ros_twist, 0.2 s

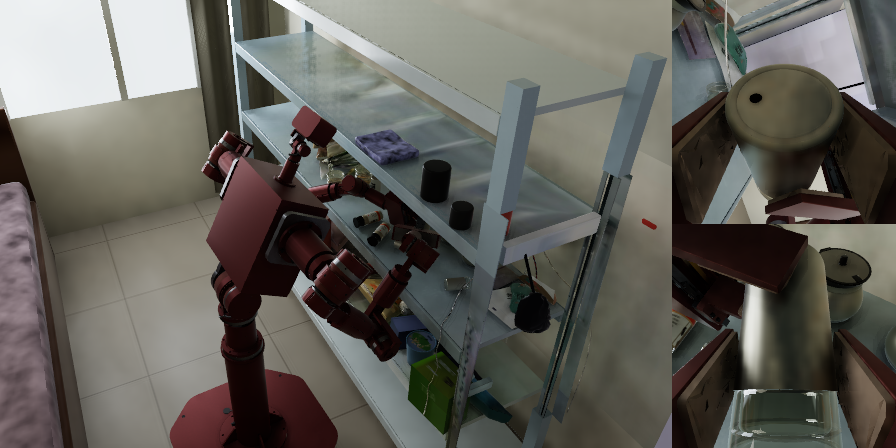R 600 -135 137, 66 59 -46, 66 -75 -1, 39. L 626 -105 143, 24 -97 -4, -30 -11 95, 39. Base. Camera -418 -1362 1245, 41 72 -56, 87 -49 0

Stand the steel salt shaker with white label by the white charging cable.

right_twist: {linear: {x: -0.003, y: 0.005, z: -0.002}, angular: {x: 0.00, y: -0.02, z: 0.01}}
right_gripper: {position: 0.027}
left_twist: {linear: {x: 0.003, y: -0.005, z: 0.000}, angular: {x: -0.01, y: -0.02, z: 0.02}}
left_gripper: {position: 0.027}
cmd_vel: {linear: {x: 0.000, y: 0.000}, angular: {z: 0.00}}
